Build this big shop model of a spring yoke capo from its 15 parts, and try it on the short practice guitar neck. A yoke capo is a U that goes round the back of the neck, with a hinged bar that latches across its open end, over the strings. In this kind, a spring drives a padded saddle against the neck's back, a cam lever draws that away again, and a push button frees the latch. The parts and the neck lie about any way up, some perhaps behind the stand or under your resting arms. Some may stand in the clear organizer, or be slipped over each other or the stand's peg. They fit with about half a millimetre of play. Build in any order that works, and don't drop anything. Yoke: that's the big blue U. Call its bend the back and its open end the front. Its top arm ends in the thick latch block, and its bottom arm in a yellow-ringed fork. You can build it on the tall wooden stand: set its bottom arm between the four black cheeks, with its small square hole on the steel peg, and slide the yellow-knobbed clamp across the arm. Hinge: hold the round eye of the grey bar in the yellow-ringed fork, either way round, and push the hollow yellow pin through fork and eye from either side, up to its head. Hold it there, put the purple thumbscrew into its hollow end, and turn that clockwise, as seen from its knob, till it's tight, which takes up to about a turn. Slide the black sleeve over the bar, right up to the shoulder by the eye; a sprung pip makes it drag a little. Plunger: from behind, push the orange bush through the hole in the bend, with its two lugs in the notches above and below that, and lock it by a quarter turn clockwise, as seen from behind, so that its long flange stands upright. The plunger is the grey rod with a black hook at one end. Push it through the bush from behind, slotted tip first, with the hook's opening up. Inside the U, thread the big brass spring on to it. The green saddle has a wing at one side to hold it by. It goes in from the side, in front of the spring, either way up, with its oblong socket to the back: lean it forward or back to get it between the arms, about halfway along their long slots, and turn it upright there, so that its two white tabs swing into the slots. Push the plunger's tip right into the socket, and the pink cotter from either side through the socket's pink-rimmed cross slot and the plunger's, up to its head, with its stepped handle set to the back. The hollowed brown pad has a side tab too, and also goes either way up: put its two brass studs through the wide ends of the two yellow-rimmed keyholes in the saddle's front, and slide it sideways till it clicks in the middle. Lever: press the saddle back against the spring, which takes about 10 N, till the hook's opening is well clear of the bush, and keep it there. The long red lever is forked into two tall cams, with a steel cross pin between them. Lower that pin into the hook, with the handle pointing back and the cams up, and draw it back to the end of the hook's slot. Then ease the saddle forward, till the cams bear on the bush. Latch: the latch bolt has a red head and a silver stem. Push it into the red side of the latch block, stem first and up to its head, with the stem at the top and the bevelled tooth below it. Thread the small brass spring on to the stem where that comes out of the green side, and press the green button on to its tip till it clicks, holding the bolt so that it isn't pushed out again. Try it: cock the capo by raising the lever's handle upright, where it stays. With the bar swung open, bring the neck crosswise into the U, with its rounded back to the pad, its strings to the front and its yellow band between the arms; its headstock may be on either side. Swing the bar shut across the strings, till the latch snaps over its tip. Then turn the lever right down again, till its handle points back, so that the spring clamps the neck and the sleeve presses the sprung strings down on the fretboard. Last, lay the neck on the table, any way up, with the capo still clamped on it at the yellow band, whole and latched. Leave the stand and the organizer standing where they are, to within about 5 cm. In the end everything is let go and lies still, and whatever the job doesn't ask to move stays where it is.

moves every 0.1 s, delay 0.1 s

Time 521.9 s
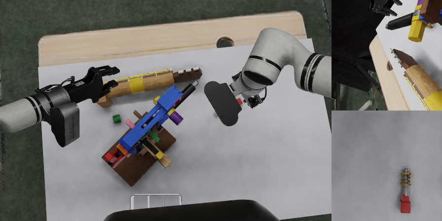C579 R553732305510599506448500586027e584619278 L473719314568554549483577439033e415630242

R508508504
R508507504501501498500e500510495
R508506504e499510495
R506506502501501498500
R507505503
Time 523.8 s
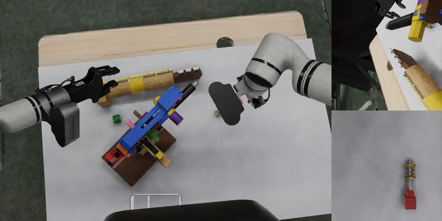C579 R557737306512599507451500587027e583624275 L473719314568554549483577439033e415630242

R502499502
R502500502
R502500502
R502500502
R502500502
R502500502
R502500502
R501500501
R501499501
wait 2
R495512498500501498509
R491522495500501497509
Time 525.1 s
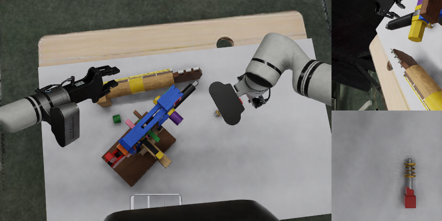C579 R558738307513599507452500588029e582625275 L473719314568554549483577439033e415630242

R486524491500500498505
R489516494
R494513497
R498513499
R499512498
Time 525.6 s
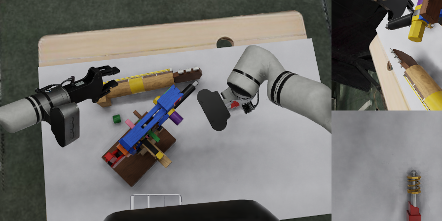C579 R554747305516599507452501588035e573631273 L473719314568554549483577439033e415630242

R498509498
R499508499
R499507499
R499506499
R499506499
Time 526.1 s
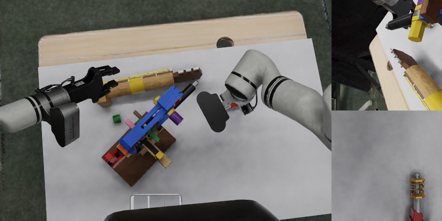C579 R555751305516598507452501588035e570634271 L473719314568554549483577439033e415630242

R500507499
R500506499
R499503498
R498501499
hold
